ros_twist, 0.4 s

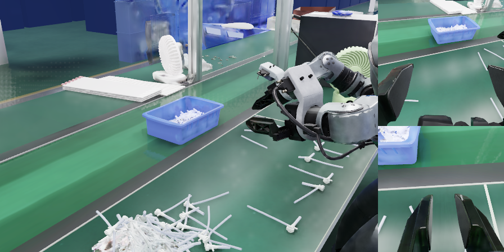R 335 -21 59, 77 2 -64, -2 -100 -6, 23. L 157 285 163, 90 -35 -26, -35 -94 4, 82. Camera -124 890 420, 56 -73 -39, -79 -61 0

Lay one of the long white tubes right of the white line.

right_twist: {linear: {x: 0.000, y: -0.007, z: -0.004}, angular: {x: -0.01, y: 0.01, z: -0.01}}
right_gripper: {position: 0.023}
left_twist: {linear: {x: 0.000, y: 0.000, z: 0.000}, angular: {x: 0.00, y: 0.00, z: 0.00}}
left_gripper: {position: 0.082}
